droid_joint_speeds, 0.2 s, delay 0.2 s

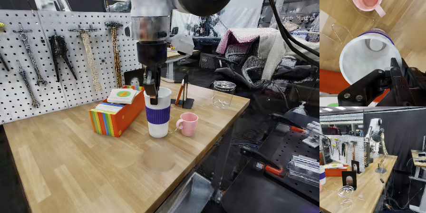R joints -23 20 54 -134 -33 143 16, 437 268 151, 5 -5 -100, -63 77 -7, 8. Camera 111 532 346, 67 -58 -46, -67 -75 -2

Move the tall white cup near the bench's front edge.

[-0.22, -0.21, -0.05, -0.03, 0.28, 0.01, -0.38, 1.00]
